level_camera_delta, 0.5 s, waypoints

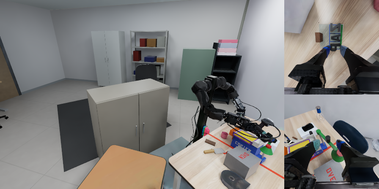R 803 577 681, 88 48 -1, -1 0 -100, 47. L 927 807 1066, -15 91 -39, -93 0 36, 29. Camera 843, 0 39 92, 100 0 0

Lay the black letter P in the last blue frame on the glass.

R500500500500500500501 L500514500500500500494
